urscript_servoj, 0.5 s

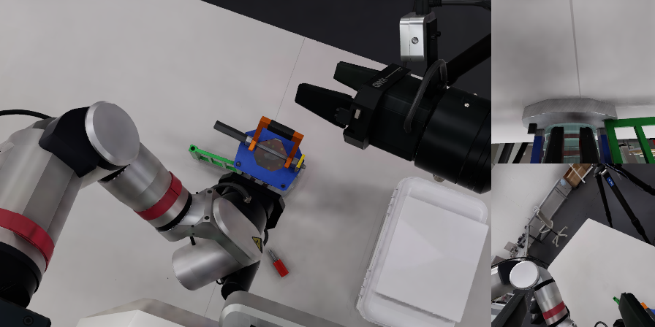R joints -57 -67 35 -116 -115 35 -86, 365 -5 461, 16 94 -31, 62 -34 -71, 87. L joints -72 23 -112 -91 9 68 146, 284 40 42, 54 -6 -84, 11 99 0, 13. Camera 165 19 1067, 15 5 -99, 33 -94 0
servoj([-0.9973, -1.1637, 0.6128, -2.0294, -2.0027, 0.6081, -1.4947]) # right
rq_move(3) # right
servoj([-1.2607, 0.4047, -1.9633, -1.5945, 0.1563, 1.1884, 2.5536]) # left
rq_move(217) # left

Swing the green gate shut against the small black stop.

rq_move(0) # right
servoj([-1.3825, 0.6946, -1.8342, -2.0049, 0.4732, 1.2933, 2.5595]) # left
rq_move(248) # left
